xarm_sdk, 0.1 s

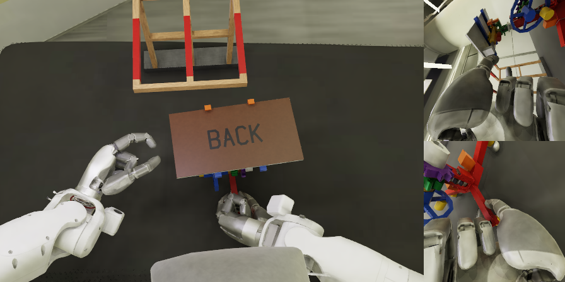R 368 -13 40, 85 14 -51, 17 -99 1, 12, tips -45 -81 193, -43 -98 193, -28 -73 100, -8 -77 94, 10 -85 84. L 420 157 194, 28 -96 -7, 87 29 -40, 29, tips -50 73 194, -48 111 192, -28 77 99, -7 79 94, 11 85 83. Camera 170 35 1015, 32 1 -95, 2 -100 0
right.set_servo_cartesian([368.4, -13.0, 39.7, 179.3, -59.4, 10.2])
right.set_gripper_position(107)
right.move_thumb(-45.0, -80.8, 193.2)
right.move_index(-42.7, -98.4, 193.4)
right.move_middle(-28.2, -73.2, 99.6)
right.move_ring(-8.3, -77.1, 94.0)
right.move_little(10.1, -84.6, 84.0)
left.set_servo_cartesian([419.5, 157.2, 194.0, -99.4, 66.1, -172.1])
left.set_gripper_position(260)
left.move_thumb(-49.9, 73.4, 194.3)
left.move_index(-47.9, 110.6, 192.3)
left.move_middle(-28.2, 76.6, 99.0)
left.move_ring(-7.4, 79.0, 93.9)
left.move_little(11.1, 85.4, 83.4)

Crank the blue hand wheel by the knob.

right.set_servo_cartesian([379.9, -6.0, 39.7, 179.3, -59.4, 9.9])
right.set_gripper_position(0)
right.move_thumb(-45.2, -80.5, 193.3)
right.move_index(-42.9, -98.8, 193.5)
right.move_middle(-28.3, -73.3, 99.5)
left.set_servo_cartesian([427.8, 164.0, 185.8, -95.2, 60.3, -165.8])
left.set_gripper_position(286)
left.move_thumb(-49.5, 74.2, 194.0)
left.move_index(-47.7, 110.0, 192.1)
left.move_middle(-28.1, 76.6, 99.1)
left.move_ring(-7.5, 79.1, 93.8)
